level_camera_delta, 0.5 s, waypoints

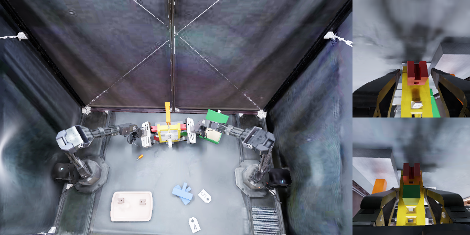R 16 1164 470, -64 77 -4, 8 2 -100, 42. L -114 1186 461, 51 86 5, -8 -1 100, 45. Camera 1236, 0 89 45, 100 0 0

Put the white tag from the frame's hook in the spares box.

R500500500500500500458 L464447496500501494515
